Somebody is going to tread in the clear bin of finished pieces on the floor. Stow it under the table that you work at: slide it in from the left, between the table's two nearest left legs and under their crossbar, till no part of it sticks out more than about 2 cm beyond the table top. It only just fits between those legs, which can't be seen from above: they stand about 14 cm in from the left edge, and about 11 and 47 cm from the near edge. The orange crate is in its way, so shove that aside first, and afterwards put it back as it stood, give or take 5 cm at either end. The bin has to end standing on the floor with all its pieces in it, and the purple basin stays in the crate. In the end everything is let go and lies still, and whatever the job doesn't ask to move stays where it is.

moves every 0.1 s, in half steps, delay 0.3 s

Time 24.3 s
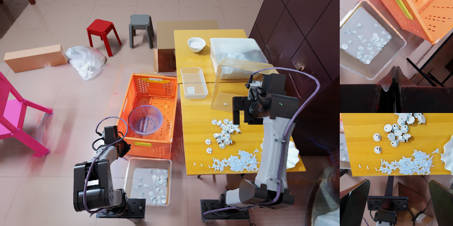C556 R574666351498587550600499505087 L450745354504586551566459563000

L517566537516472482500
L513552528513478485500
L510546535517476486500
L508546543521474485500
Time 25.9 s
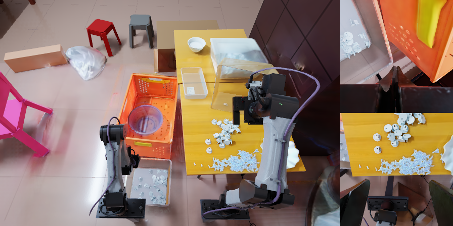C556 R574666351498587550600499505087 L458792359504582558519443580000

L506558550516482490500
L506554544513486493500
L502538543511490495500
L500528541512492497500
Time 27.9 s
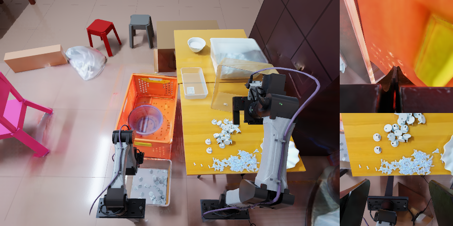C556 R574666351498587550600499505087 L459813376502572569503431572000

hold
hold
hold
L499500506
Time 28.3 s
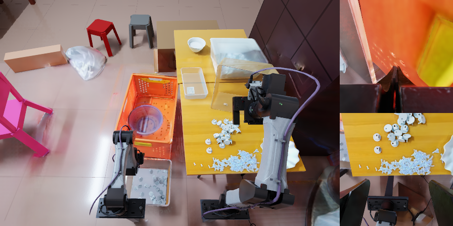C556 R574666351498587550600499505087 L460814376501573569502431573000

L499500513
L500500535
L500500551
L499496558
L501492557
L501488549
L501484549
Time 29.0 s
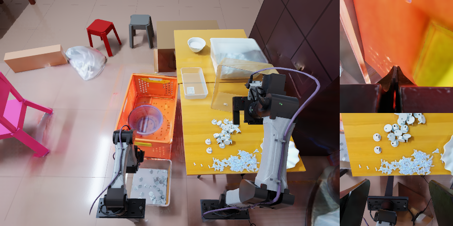C556 R574666351498587550600499505087 L460815381501572569502431572000

L502478551
L501474555
L502472559
L502470561
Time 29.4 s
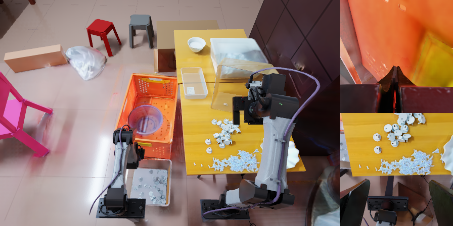C556 R574666351498587550600499505087 L460818385501574567502433574000

L503468563506500501500
L503466565508500500500
L503460582515500501500
L501454600520500499500
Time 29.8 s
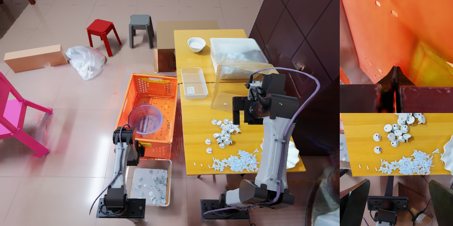C556 R574666351498587550600499505087 L460819389501575566502434575000

L501448617527500500500
L503442633533500500500
L504436645539500499500
L502432631541498499500
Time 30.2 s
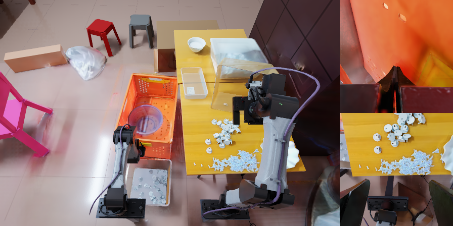C556 R574666351498587550600499505087 L460822390501580560503440580000

L500430630541498499500
L500430630541498499500
L499432636541498499500
L501428625539498499500
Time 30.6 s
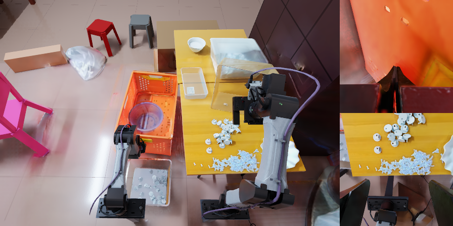C556 R574666351498587550600499505087 L460823397502579562503438579000

L500426628541498499500
L500426630541498499500
L500426638541498499500
L500422628541498499500
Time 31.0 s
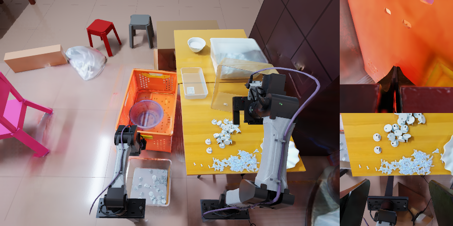C556 R574666351498587550600499505087 L461824404502577564503436577000

L500418628541498499500
L500418630541498499500
L500420638543498498500
L501418625541498499500
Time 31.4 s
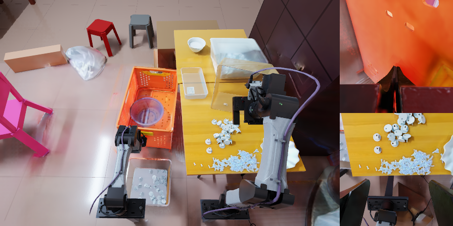C556 R574666351498587550600499505087 L461825411502575566504434575000

L501414623541498500500
L501416623539498499500
L500418631541498499500
L500416619539496499500
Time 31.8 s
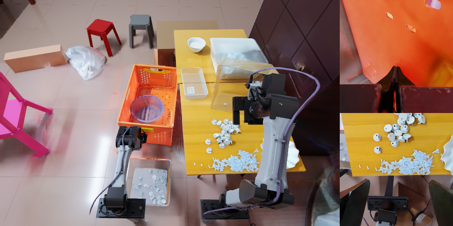C556 R574666351498587550600499505087 L461825418502572569503431572000

L499414617539496499500
L499416617537498499500
L500416628539498499500
L500412630541498499500
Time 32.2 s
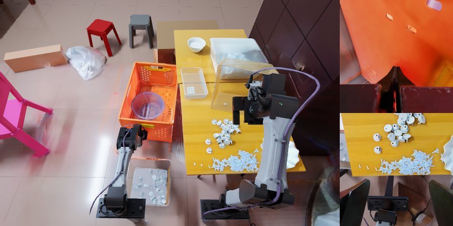C556 R574666351498587550600499505087 L461825425502569572503428569000

L499412626539498499500
L498412613537496499500
L497412601535496500500
L497414581531498499500
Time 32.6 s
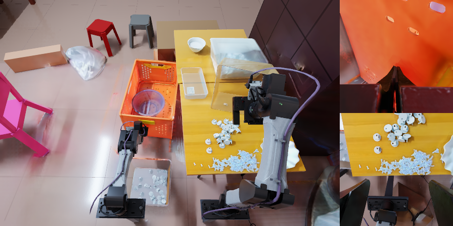C556 R574666351498587550600499505087 L462826434502566575503425566000

L498416568529498499500
L496414552527498500500
L498412542527498500500
L496400517527498500500
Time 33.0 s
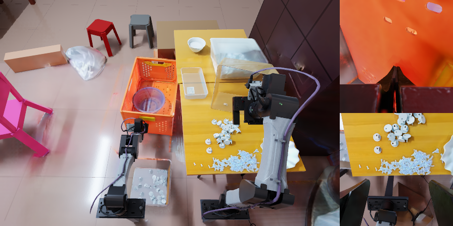C556 R574666351498587550600499505087 L462825440502563578503422563000

L497384507525498500500
L497374521529500499500
L498350533534500498500
L499340529533500498500
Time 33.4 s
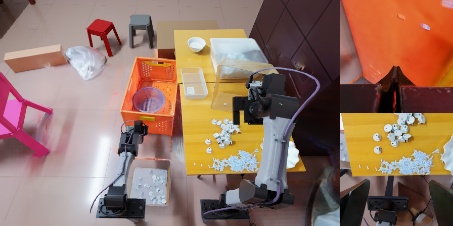C556 R574666351498587550600499505087 L461826435501564577503423564000

L499356523529500499500
L498368533529500499500
L499394546529500499500
L499418539522500499500
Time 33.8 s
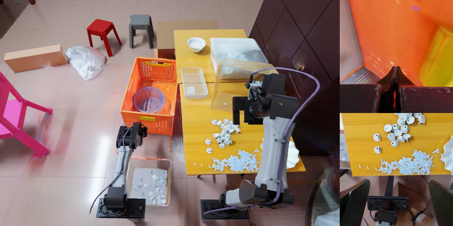C556 R574666351498587550600499505087 L461817428501563578503422563000

L499430539518500500500
L498434535516500500500
L498436535516500500500
L499436537516500500500
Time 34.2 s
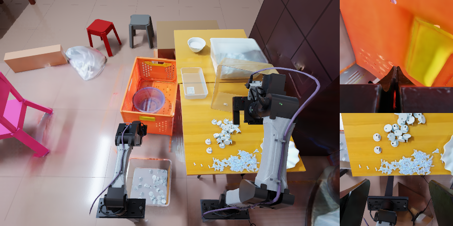C556 R574666351498587550600499505087 L461810429501559581503419559000

L499438537516500500500
L499450531512500499500
L499474515506500501500
hold
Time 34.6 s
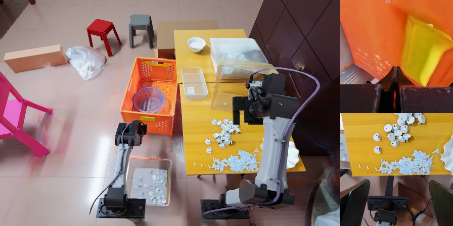C556 R574666351498587550600499505087 L461807431501557582503418557000

L498516490
L497518488
L498516490
L500516492
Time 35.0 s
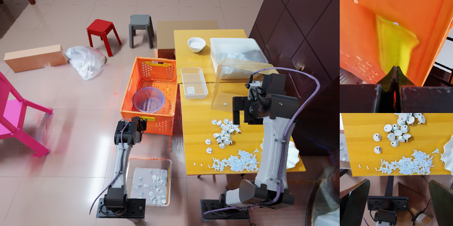C556 R574666351498587550600499505087 L461800435501551586502414551000

L500516492
L500514492
L500514492
L500514492
L500514492
L496514482497504503540
L493516471495506505540
L487518446495516515540
L484508432499524523540
L483486455507524519540
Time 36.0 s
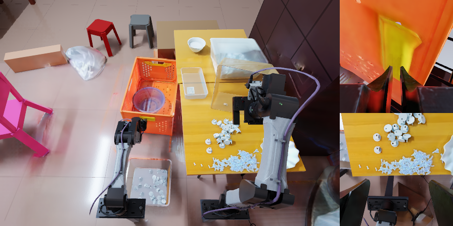C556 R574666351498587550600499505087 L461801433501553585503415553025

L479462470515526521526
L482440484522532524507
L483438481522534524500
L483446471521536526500
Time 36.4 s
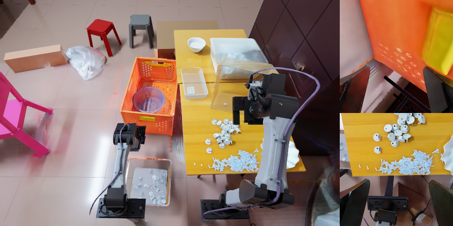C556 R574666351498587550600499505087 L459812417502563578513423562082

L481452465519536528500
L483456465519536526500
L481458465517536527500
L479458464519538528500
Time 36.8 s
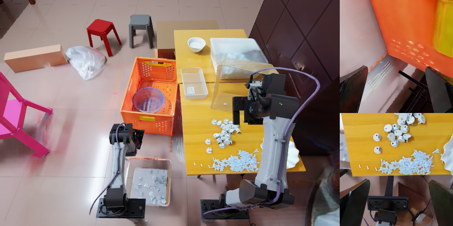C556 R574666351498587550600499505087 L456812406505563577529425559086

L480458470519536526500
L480460466519538528500
L481464461517540529500
L481464465517538527500
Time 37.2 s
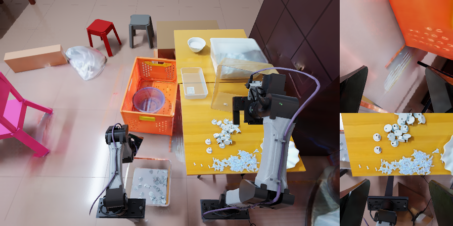C556 R574666351498587550600499505087 L452813393509566575546430556086

L479466464517538529500
L479468462519540528500
L480470466519538528500
L478474458517538529500
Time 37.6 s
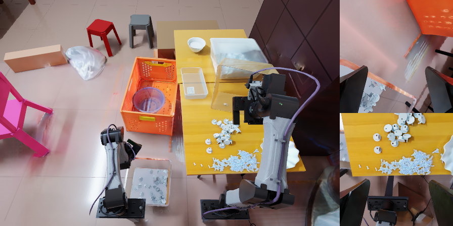C556 R574666351498587550600499505087 L449814381511568573561437549086

L479478454515540529500
L481482453513538528500
L481488445513540528500
L480492441511542528500
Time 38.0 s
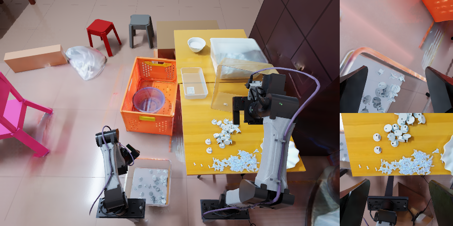C556 R574666351498587550600499505087 L445813370513569572574445539086

L483496438510540526500
L487502427506540527500
L491506420505542528500
L496508421504540526500
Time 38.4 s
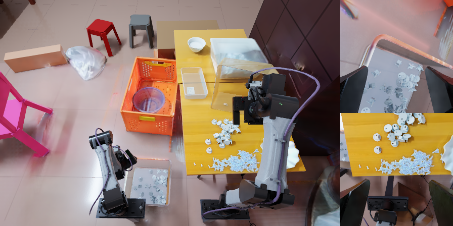C556 R574666351498587550600499505087 L440813360514570570586456527086

L493510419504540526500
L491510418504542526500
L495508425506540523500
L499526436505538521500
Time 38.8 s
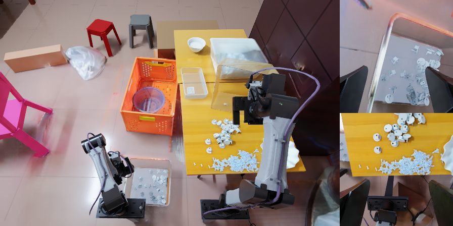C556 R574666351498587550600499505087 L436814348513573567594469515086

L505544445505538519500
L513562470505532513500
L512566497506524509500
L515550511507518503500
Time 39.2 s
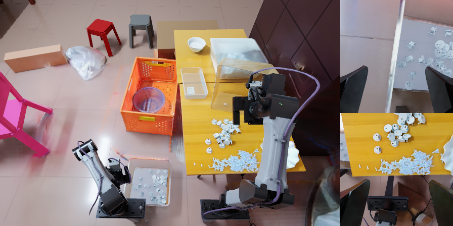C556 R574666351498587550600499505087 L432818336512576564598481504086

L519542510503512497500
L522538507503510495500
L524540505501508494500
L524536498498506492500
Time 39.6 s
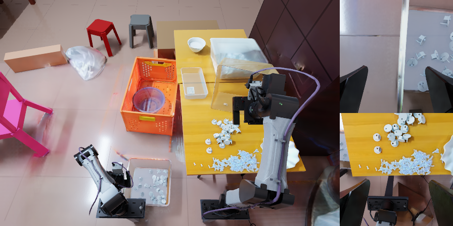C556 R574666351498587550600499505087 L431827335512575565599488496086

L523530494498504490500
L523522492496502491500
L524522488495502489500
L524524490495502489500
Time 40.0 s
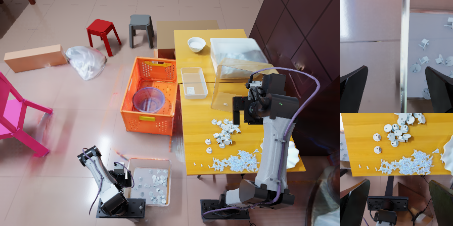C556 R574666351498587550600499505087 L431832337512574566599490492086

L522528491496502491500
L524528490496502491500
L524526488494502491500
L521520487494502491500
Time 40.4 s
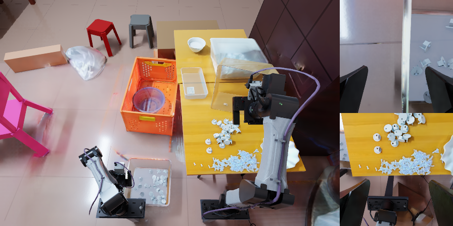C556 R574666351498587550600499505087 L431834338512574567599490492086

L520514487494502491500
L521512485494502491500
L521512485496502491500
L519510485496502491500
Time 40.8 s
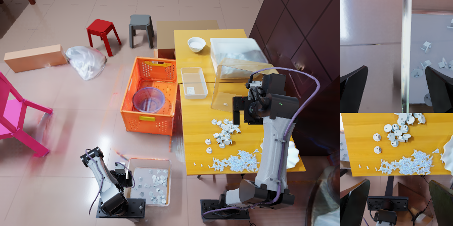C556 R574666351498587550600499505087 L431836339513574566599490492086

L520510487496502491500
L518508490496502491500
L515504492498502492500
L512502497
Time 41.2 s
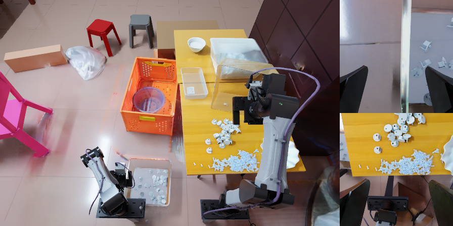C556 R574666351498587550600499505087 L432837338513574566599489492086

L508500500
L504498501
hold
hold
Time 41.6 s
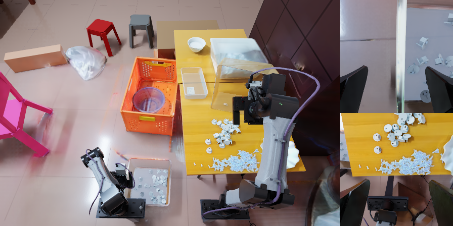C556 R574666351498587550600499505087 L433838337516575564599486492086

hold
hold
hold
L498500500500500502460
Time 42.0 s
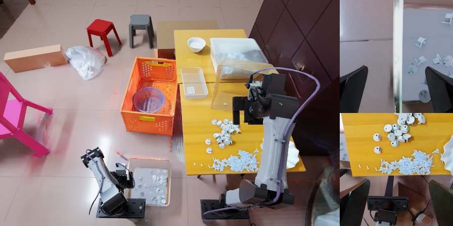C556 R574666351498587550600499505087 L434838337517575564599485491086

L498500500500500502460
L498500500500500502460
L498500500500500502460
L498500500500500502460
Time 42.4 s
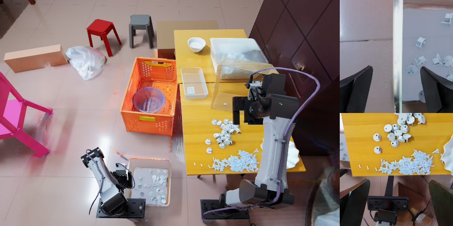C556 R574666351498587550600499505087 L434838337517575564598485491059

L498500500500500502478
L494500501
L494500501
L494500501
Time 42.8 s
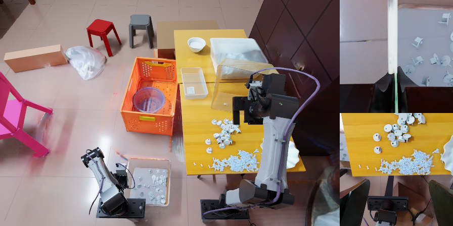C556 R574666351498587550600499505087 L435838337518574565598484491003

L495494505
L496490509
L502484526499496502498
L509478545
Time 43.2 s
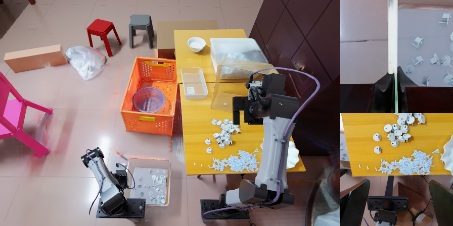C556 R574666351498587550600499505087 L435838337518574565598484491003

L517478570
L517478590500492500498
L508480584502488500498
L502484594504484499498
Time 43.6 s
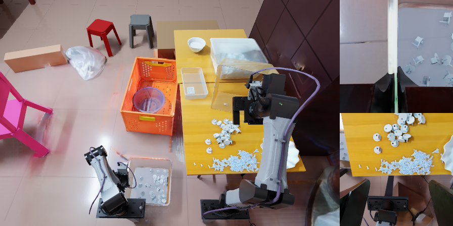C556 R574666351498587550600499505087 L437838339518576563598485490003

L502484602503482497498
L501482607504482499498
L504478618504484501498
L506478622504482501498
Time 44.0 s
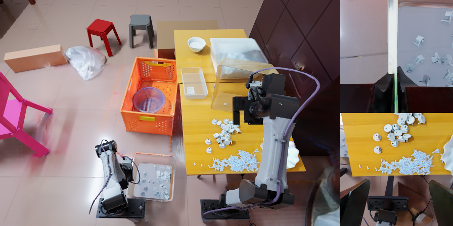C556 R574666351498587550600499505087 L442837347518577561598486489003

L503478616504482501498
L509478617504482499498
L514478618504482501498
L517478613504482501498
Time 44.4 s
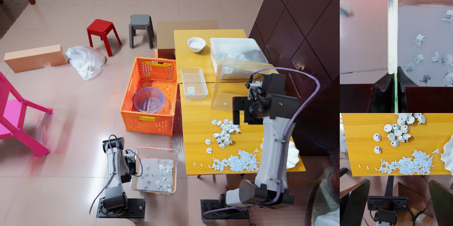C556 R574666351498587550600499505087 L446838358518577561598485491003

L526476611504484501498
L534476607502484500498
L529478594502484500498
L543478586502484500498
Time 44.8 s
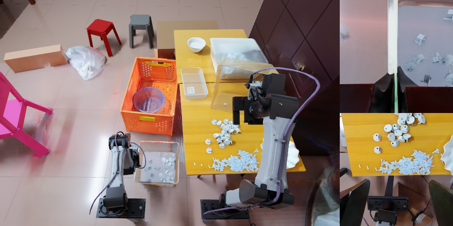C556 R574666351498587550600499505087 L451838370516577562599485493003

L555478577502486501498
L551478566502486500498
L558478554502488500498
L557478542502490500498
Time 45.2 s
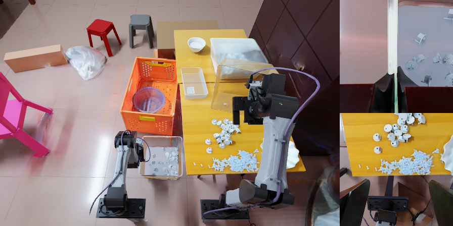C556 R574666351498587550600499505087 L457838380514577562599485496003

L554478537502490501498
L545478534502492500498
L539478534
L532478531
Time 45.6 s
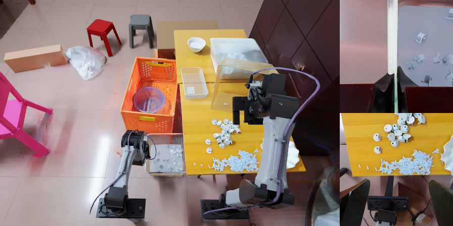C556 R574666351498587550600499505087 L466838384512577562599485498003

L531478534
L533478533
L532478531
L528478530
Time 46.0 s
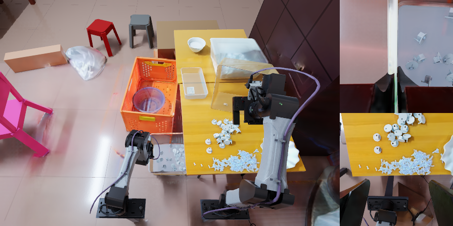C556 R574666351498587550600499505087 L471838384512577562599485500003

L526478531
L528478530
L528478530
L523478529
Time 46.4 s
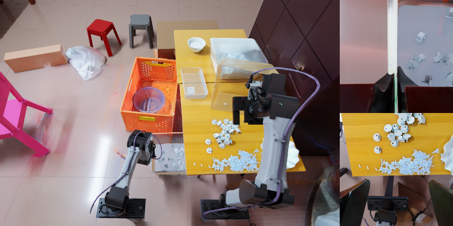C556 R574666351498587550600499505087 L474838385511577562599485501003

L519478528
L515478529
L515478529
L515478527
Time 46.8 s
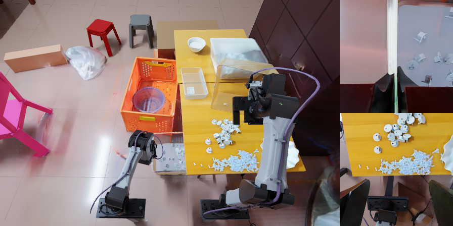C556 R574666351498587550600499505087 L476838385511578562599485501003

L510480524
L503482522
L500486518
L500488516
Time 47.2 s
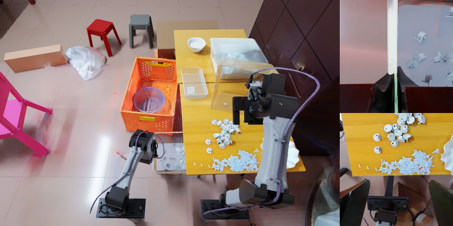C556 R574666351498587550600499505087 L478837386510578562599486501003

L500488516
L500488516
L499490515
L501490514
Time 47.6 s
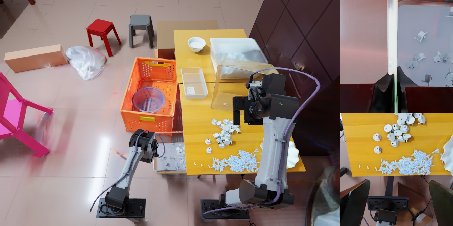C556 R574666351498587550600499505087 L478837386510578561599486501003

L503492512
L505492511
L505492511
L503492512
L503492512
L505492511
L504492509
L504492509
L502492510
L504492509
L504494509
L504494507
L501496506
